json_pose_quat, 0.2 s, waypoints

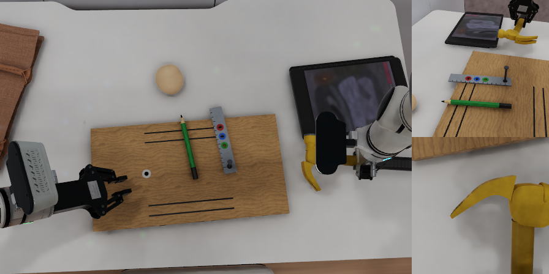R 307 -328 58, 3 -20 -98, 100 -8 5, 22. L 258 131 119, 24 -73 -64, -95 -31 0, 20. Camera 150 13 853, 26 -4 -97, -3 -100 4
{"right": {"position": [0.307, -0.328, 0.058], "rotation": [0.085, 0.732, 0.674, -0.056], "gripper": 0.022}, "left": {"position": [0.258, 0.131, 0.119], "rotation": [0.249, 0.733, -0.533, 0.342], "gripper": 0.020}}

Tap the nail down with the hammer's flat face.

{"right": {"position": [0.312, -0.336, 0.047], "rotation": [0.102, 0.677, 0.724, -0.087], "gripper": 0.010}, "left": {"rotation": [0.249, 0.733, -0.532, 0.342]}}
